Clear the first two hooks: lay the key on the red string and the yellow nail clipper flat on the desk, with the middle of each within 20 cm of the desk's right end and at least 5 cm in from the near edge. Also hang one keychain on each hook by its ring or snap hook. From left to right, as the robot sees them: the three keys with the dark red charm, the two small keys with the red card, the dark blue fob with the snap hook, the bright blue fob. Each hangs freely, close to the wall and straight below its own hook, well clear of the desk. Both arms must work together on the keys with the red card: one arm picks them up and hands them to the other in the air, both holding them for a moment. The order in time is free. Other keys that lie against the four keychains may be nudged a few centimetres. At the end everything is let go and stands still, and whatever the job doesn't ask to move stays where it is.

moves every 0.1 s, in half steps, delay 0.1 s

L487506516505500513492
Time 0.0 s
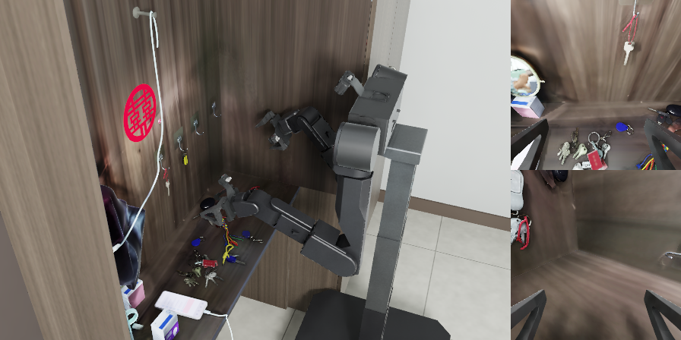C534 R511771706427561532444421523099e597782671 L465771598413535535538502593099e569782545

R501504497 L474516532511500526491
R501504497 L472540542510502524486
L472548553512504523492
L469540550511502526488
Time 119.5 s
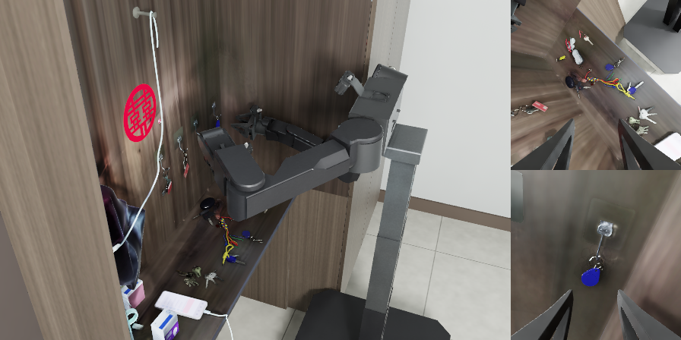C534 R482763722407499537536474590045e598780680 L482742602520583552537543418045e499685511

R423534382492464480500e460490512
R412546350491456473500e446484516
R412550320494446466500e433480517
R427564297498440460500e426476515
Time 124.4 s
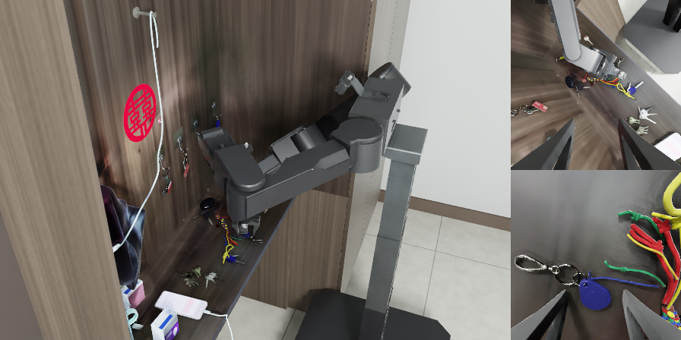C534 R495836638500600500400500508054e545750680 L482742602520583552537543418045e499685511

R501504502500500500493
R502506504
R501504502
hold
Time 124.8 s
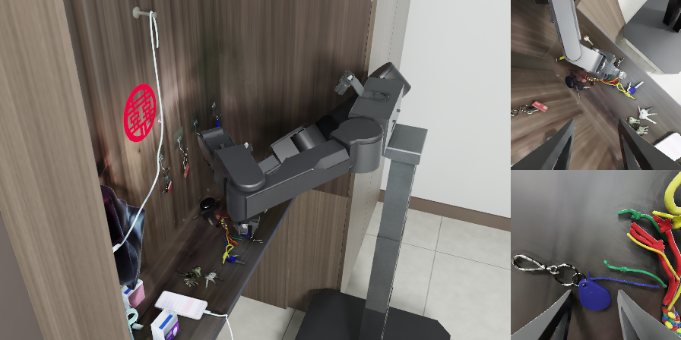C534 R495837638499600500400499508045e545750680 L482742602520583552537543418045e499685511

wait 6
R501502502
hold
R501502502502502499460
R501502502500502500460
R501500502500500500469
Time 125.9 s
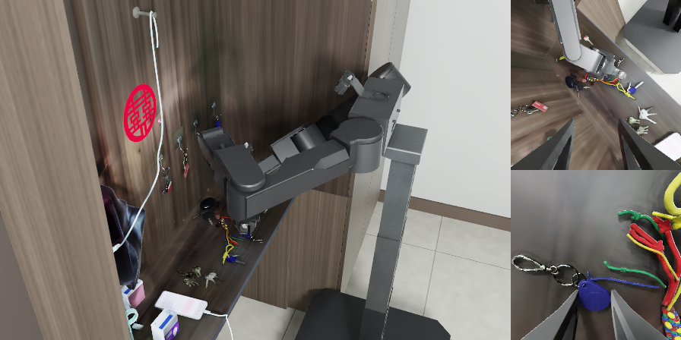C534 R495837638499600500400499508030e545750680 L482742602520583552537543418045e499685511

R502500504502500499471
R502500504500500500471
R501500502500500500471
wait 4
R501480497
R499460498
R497446497
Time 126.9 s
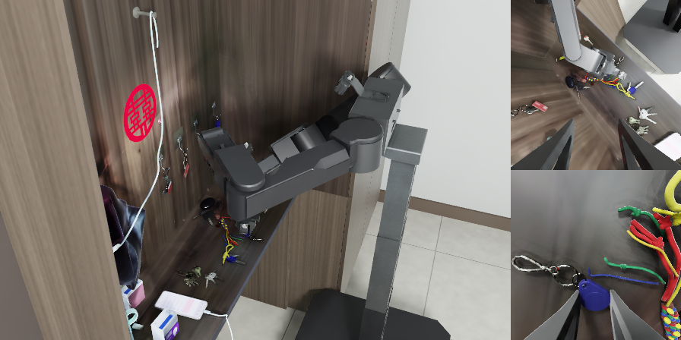C534 R495835639500600502400500508029e546750680 L482742602520583552537543418045e499685511

R496444502
R496466502
R497486499
R498496501
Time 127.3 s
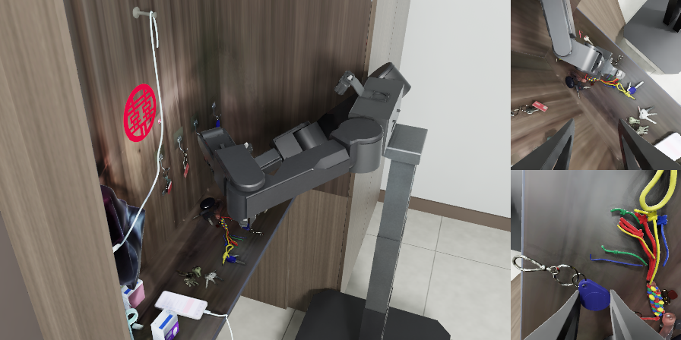C534 R495827638499600501400499508029e547751684 L482742602520583552537543418045e499685511

R498496501
R499496503
hold
R499498503
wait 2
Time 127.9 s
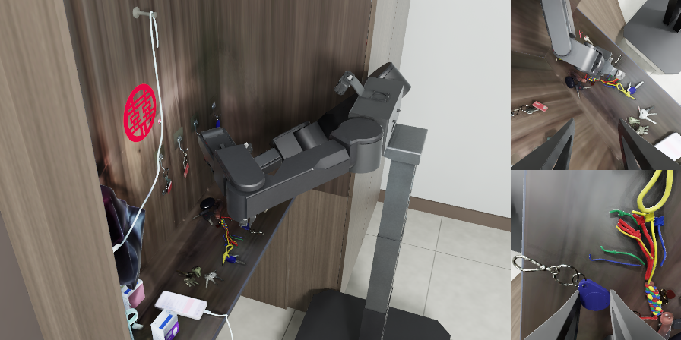C534 R495827638499600501400499508029e547751685 L482742602520583552537543418045e499685511

R498498494496504500490e503502501
R495494472481510501490e506506500
R486486439465520504490e513514499
R477472414449530508490e518522497
R468454392435538510490e528530495
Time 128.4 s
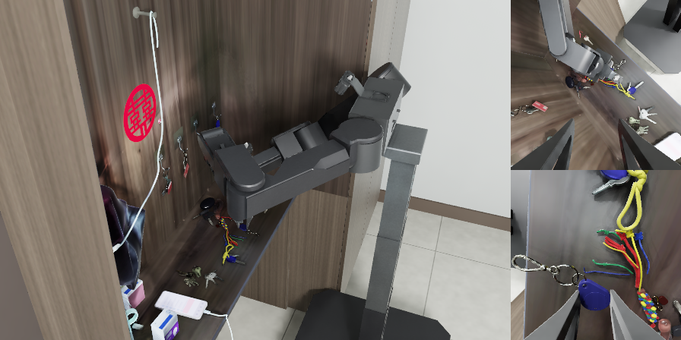C534 R492824631495599484402498518029e549752685 L482742602520583552537543418045e499685511

R454430389426544514490e534536493
R431404405416554517490e538538493
R415382431411562522490e542540491
R406368472411570522490e547542489
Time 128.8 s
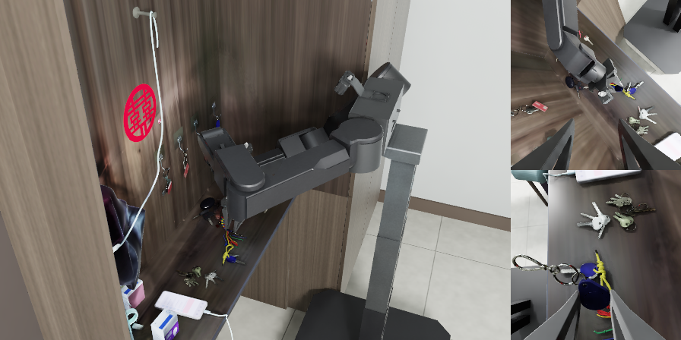C534 R479808612471574439414508551029e555758684 L482742602520583552537543418045e499685511

R403364521413576521490e551542487
R405370574416580522490e553542487
R420386620421584520490e555540486
R440412657427586517490e557538485
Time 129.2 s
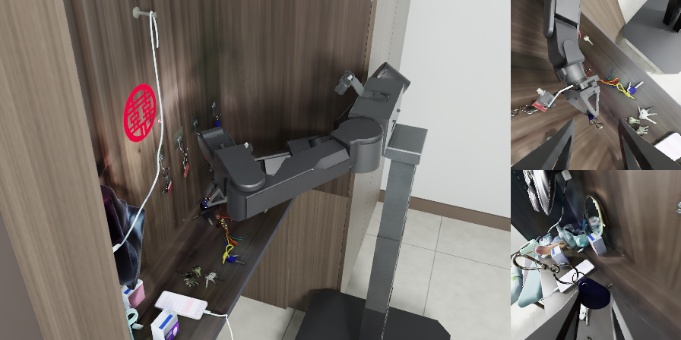C534 R459780620425523438449539577029e565766682 L482742602520583552537543418045e499685511

R468438678437586515490e556536483
R492470690446584510490e554532484
R517490683453576507490e552528485
R535508669460570503490e548524485
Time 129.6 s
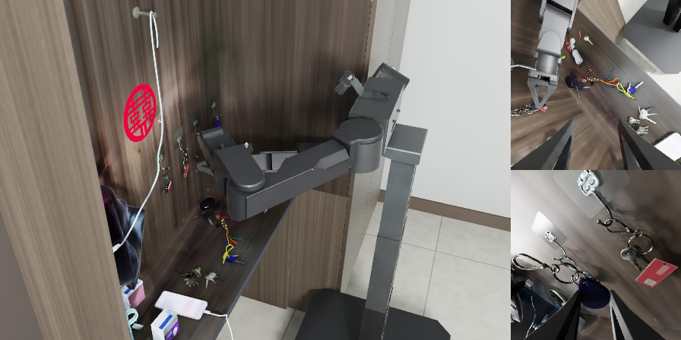C534 R452769657401496491491570571029e575773680 L482742602520583552537543418045e499685511

R545518646468562500490e542520487
R547524615476548499490e534516488
R540518581484534498490e527512491
R528514547490520498490e517508493
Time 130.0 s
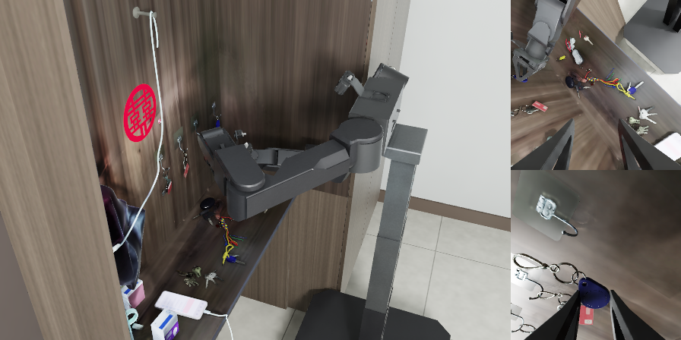C534 R460772685405498532516583553029e582776677 L482742602520583552537543418045e499685511

R512504514496508500490e507504497
R504502498
R500504496
R500504496
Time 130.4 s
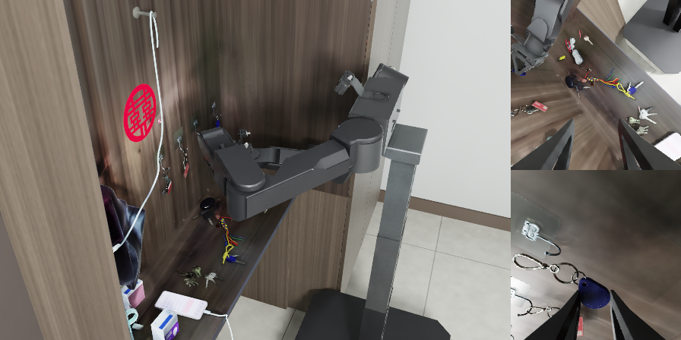C534 R462773690407499538519585549029e584777677 L482742602520583552537543418045e499685511

R500504496
R500504496
R500504496
R501502497
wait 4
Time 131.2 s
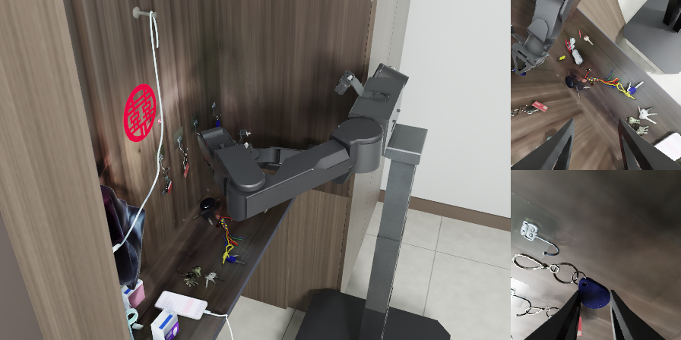C534 R463773690408500538520585549029e584777677 L482742602520583552537543418045e499685511

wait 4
R494504500
R489504505
R485508506
R483514507
R480510508
R477502507e477486518
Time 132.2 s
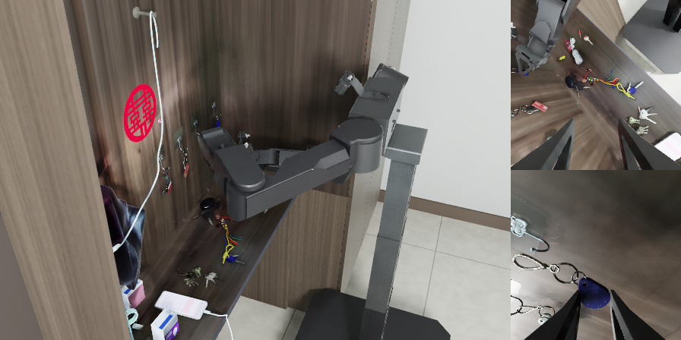C534 R462776690408501538521585548029e583777677 L482742602520583552537543418045e499685511

R481502506e480488519
R481500501
R485504511
R485502511
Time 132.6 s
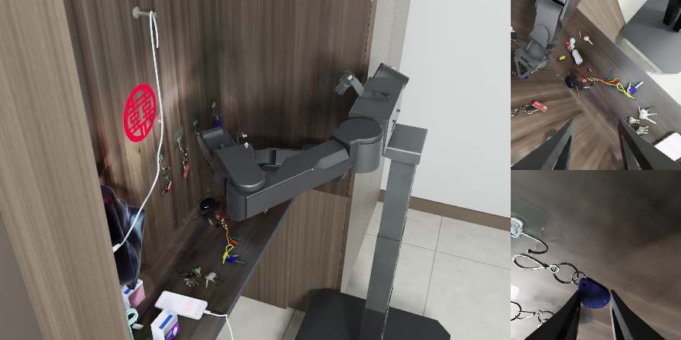C534 R459776690408501538521586547029e580775678 L482742602520583552537543418045e499685511

R488500507
R493500505
R495500504
R494500502
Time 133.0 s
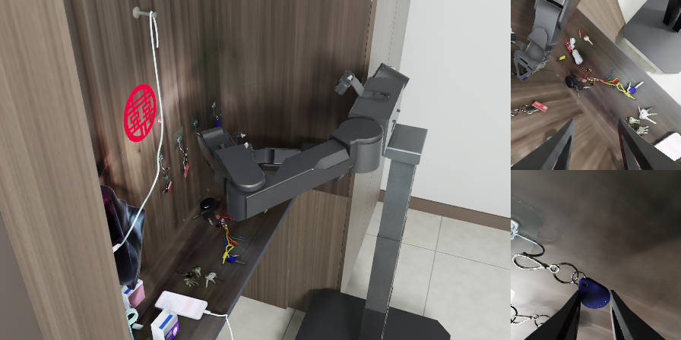C534 R458776691408501538521585548029e579775679 L482742602520583552537543418045e499685511

R495500504
R495500504
R497500503
hold
hold
